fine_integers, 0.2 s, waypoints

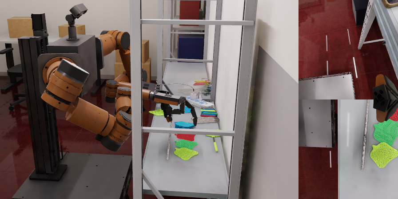R 487 -158 143, 0 0 -100, -76 65 0, 112, tips -94 -59 161, -150 -178 146, -125 -198 142, -37 -90 43, -19 -109 34. L 312 321 13, -3 10 -99, 83 55 3, 109, tips -93 60 160, -146 174 144, -122 196 143, -37 90 42, -19 109 34. Camera 508 -1777 851, -9 93 -34, 100 10 0
48675,-15762,14312,-13149,28470,27,11212,-9431,-5859,16054,-15001,-17778,14574,-12541,-19839,14212,-3692,-8994,4269,-1916,-10918,3423,31244,32121,1313,-14505,-27037,-1193,10884,-9314,5968,15968,-14628,17387,14355,-12226,19624,14313,-3676,9019,4239,-1851,10911,3410

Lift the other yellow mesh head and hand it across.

48680,-15769,14318,-13148,28466,20,11130,-9370,-5858,16049,-15089,-17865,14527,-12554,-19853,14205,-3713,-9029,4284,-1901,-10929,3497,31451,31831,3386,-14086,-27240,-1147,9993,-9324,6110,15880,-13999,16761,14708,-11580,18930,14670,-3662,9028,4308,-1857,10916,3400
